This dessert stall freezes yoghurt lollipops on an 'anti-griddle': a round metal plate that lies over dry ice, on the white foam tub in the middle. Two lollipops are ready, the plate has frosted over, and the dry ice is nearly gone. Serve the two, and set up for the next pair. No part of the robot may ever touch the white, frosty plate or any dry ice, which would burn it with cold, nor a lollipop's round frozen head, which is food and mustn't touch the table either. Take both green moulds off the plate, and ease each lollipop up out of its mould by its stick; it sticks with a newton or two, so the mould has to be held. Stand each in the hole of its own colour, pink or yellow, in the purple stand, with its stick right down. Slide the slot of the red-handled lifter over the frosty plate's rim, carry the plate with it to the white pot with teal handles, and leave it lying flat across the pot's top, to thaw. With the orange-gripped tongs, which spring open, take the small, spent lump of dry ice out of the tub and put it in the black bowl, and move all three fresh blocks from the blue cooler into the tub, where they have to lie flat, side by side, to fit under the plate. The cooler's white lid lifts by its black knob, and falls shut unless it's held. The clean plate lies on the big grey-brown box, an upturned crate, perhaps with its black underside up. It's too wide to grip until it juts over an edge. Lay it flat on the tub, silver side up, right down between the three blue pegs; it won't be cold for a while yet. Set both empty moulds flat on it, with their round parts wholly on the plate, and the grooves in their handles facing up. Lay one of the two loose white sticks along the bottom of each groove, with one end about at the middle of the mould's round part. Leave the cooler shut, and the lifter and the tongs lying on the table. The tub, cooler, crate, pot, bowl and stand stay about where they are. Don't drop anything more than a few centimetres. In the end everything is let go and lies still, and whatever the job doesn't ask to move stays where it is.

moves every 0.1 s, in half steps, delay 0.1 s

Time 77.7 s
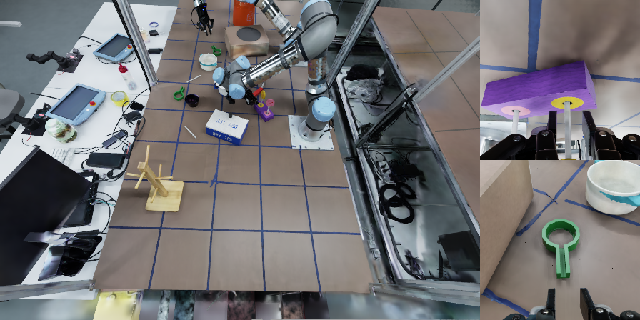C562 R448734648534570438412500452027 L535735482571569513483499599028

L498494498
L498496498
hold
hold
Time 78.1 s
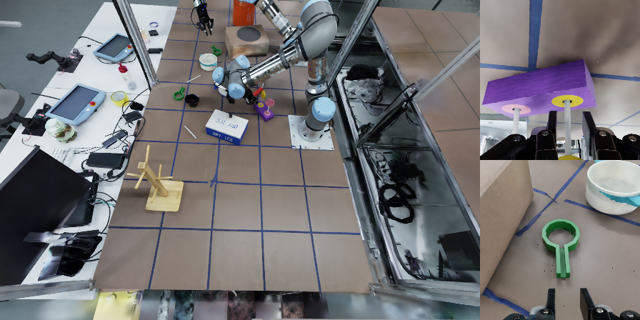C562 R448734648534570438412500452027 L535735482571569513483499599028

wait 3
R500500492500496502500
R501498468502490506500
R506496430504478510500
R512492380507464518500
R523486331509450524500
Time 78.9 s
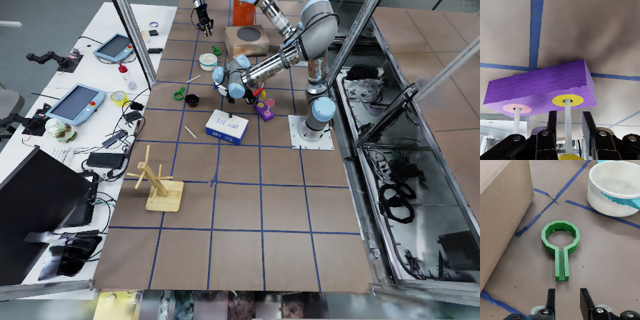C562 R449735645535571439414499449027 L535735482571569513483499599028

R541482287511436530500
R564482248513424536500
R557484298511438530500
R581484277511430534500
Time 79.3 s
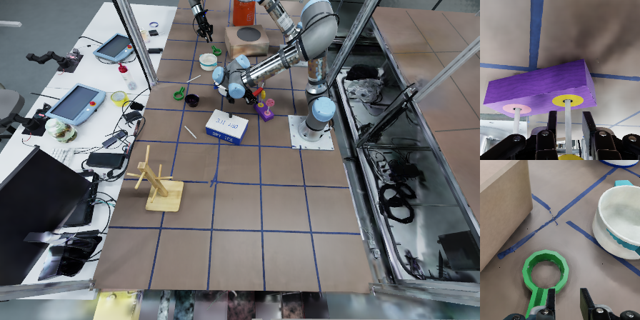C562 R453733621540578452429493430027 L535735482571569513483499599028

R608484262509422538500
R592488309507436532500
R625488286507424536500
R657490275507416540500
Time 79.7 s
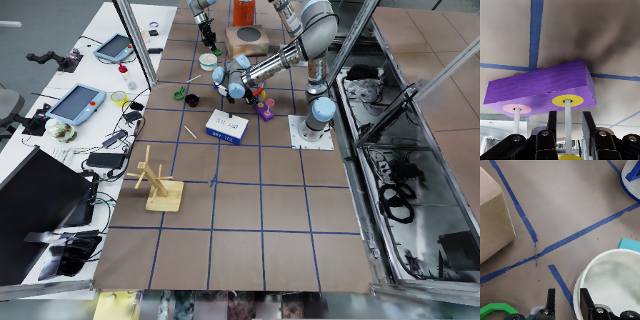C562 R463732595540585467453488412027 L535735482571569513483499599028

R632492320507432532500
R668494308505422538500
R698496311505416540500
R663496353503432532500
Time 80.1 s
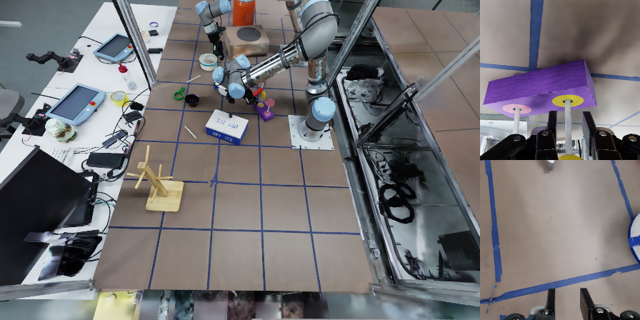C562 R480731571536592481485486402027 L535735482571569513483499599028

R693498352503424536500
R714502363503420538500
R675502396503436532500
R695504404501430534500
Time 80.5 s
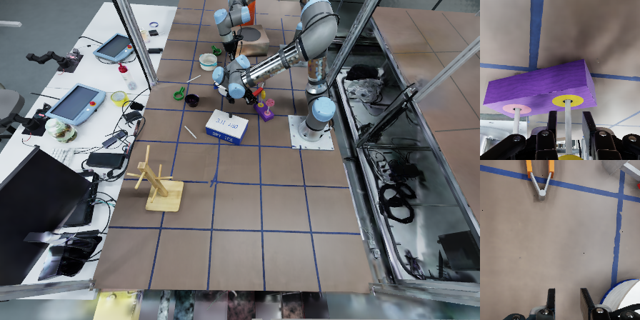C562 R503731553526596492518487402027 L535735482571569513483499599028

R701508417501430534500
R714510427499426534500
R712512441499428534500
R693512460499436532500
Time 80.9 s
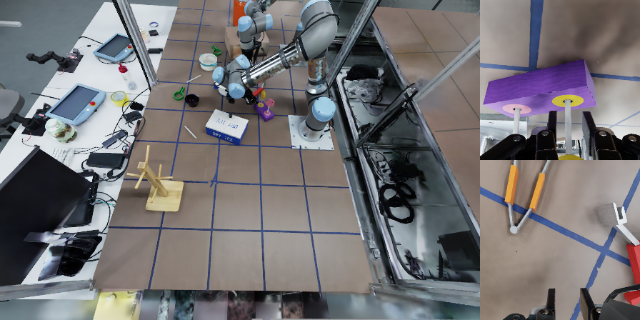C562 R526732542513599499547492412027 L535735482571569513483499599028

R659512475499446526500
R618508486499462520500
R576506492498474512500
R544502497500486508500
